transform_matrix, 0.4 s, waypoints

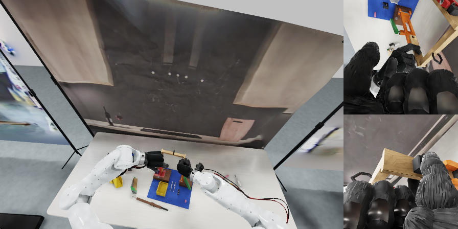R 478 -110 324, 81 -18 -56, -23 -97 -2, 18, tips -2 -125 182, -7 -162 181, -4 -125 121, 9 -127 110, 20 -126 101. L 362 34 421, -31 -28 -91, 62 -79 3, 25, tips 3 123 185, -2 165 184, 1 125 124, 13 124 111, 23 124 101. Camera -57 -39 1274, 71 3 -71, 5 -100 1
right matrix: 0.542 -0.229 0.808 0.478 -0.145 -0.973 -0.178 -0.110 0.828 -0.021 -0.561 0.324; gripper: 0.018; thumb: -0.002 -0.125 0.182; index: -0.007 -0.162 0.181; middle: -0.004 -0.125 0.121; ring: 0.009 -0.127 0.110; little: 0.020 -0.126 0.101
left matrix: 0.726 0.616 -0.306 0.362 0.551 -0.787 -0.278 0.034 -0.412 0.033 -0.911 0.421; gripper: 0.025; thumb: 0.003 0.123 0.185; index: -0.002 0.165 0.184; middle: 0.001 0.125 0.124; ring: 0.013 0.124 0.111; little: 0.023 0.124 0.101

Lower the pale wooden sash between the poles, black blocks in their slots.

right matrix: 0.545 -0.228 0.807 0.478 -0.146 -0.973 -0.176 -0.109 0.825 -0.022 -0.564 0.311; gripper: 0.000; little: 0.020 -0.126 0.100
left gripper: 0.029; index: -0.002 0.165 0.183
